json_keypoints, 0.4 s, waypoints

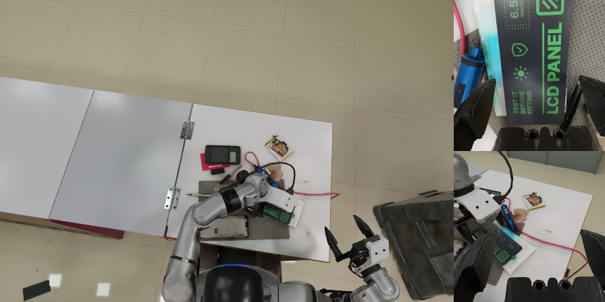R 177 -282 211, 89 36 -27, 36 -93 -4, 84. L 265 -106 35, -13 -28 -95, -93 37 1, 84. Camera 74 36 1017, 35 -1 -94, 2 -100 2
{"right": {"points": [69.7, -325.3, 242.6, 158.1, -233.6, 212.8, 195.8, -330.5, 208.5]}, "left": {"points": [280.7, -72.1, 149.1, 217.1, -87.0, 35.7, 313.7, -125.5, 34.4]}}

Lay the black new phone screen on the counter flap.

{"left": {"points": [280.5, -72.3, 128.2, 217.8, -87.0, 14.4, 314.5, -125.2, 13.5]}}
